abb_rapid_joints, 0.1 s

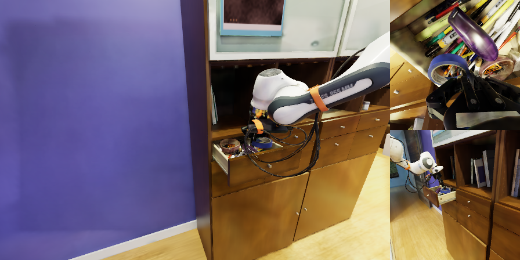R joints 0 3 19 -115 -25 133 62, 619 159 -29, 37 -18 -91, 45 89 1, 13. Camera 75 639 281, 90 -29 -34, -33 -94 -6
MoveAbsJ [0.2,3.4,19.5,-114.9,-25.3,132.6,61.7], vmax, fine, tool0;
g_MoveTo 12.7;

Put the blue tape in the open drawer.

MoveAbsJ [0.1,4.2,19.3,-115.2,-25.9,133.4,62.2], vmax, fine, tool0;
g_MoveTo 0.0;
